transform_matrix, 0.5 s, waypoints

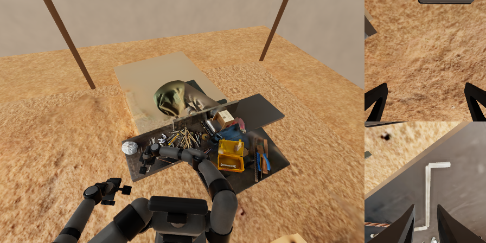R 362 234 38, 0 0 -100, 14 99 0, 26. L 125 370 140, 1 0 -100, -100 0 -1, 89. Camera -117 -14 1102, 64 3 -77, 6 -100 1
right matrix: -0.990 0.142 0.003 0.362 0.142 0.990 0.002 0.234 -0.003 0.003 -1.000 0.038; gripper: 0.026
left matrix: -0.001 -1.000 0.012 0.125 -1.000 0.002 0.004 0.370 -0.004 -0.012 -1.000 0.140; gripper: 0.089

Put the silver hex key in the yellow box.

right matrix: -0.990 0.141 -0.004 0.361 0.141 0.990 0.008 0.236 0.005 0.007 -1.000 0.009; gripper: 0.027
left matrix: -0.002 -1.000 0.012 0.125 -1.000 0.002 0.003 0.370 -0.003 -0.012 -1.000 0.140
